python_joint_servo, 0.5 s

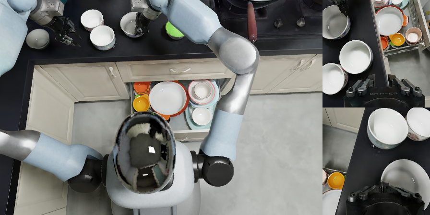R joints -118 -76 93 61 58 -22 -63, 611 63 804, 13 40 -91, 96 17 22, 3. L joints 84 52 -59 -75 -57 1 82, 513 285 895, 13 -23 -96, -97 17 -17, 29. Camera -28 -30 1645, 31 -2 -95, -4 -100 0
right.servo_j([-2.067, -1.334, 1.626, 1.072, 1.014, -0.390, -1.105])
right.gripper.move(0.003)
left.servo_j([1.460, 0.901, -1.028, -1.316, -0.991, 0.024, 1.432])
left.gripper.move(0.029)

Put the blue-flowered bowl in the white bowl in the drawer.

right.servo_j([-2.032, -1.347, 1.633, 1.029, 1.014, -0.389, -1.164])
right.gripper.move(0.000)
left.gripper.move(0.030)
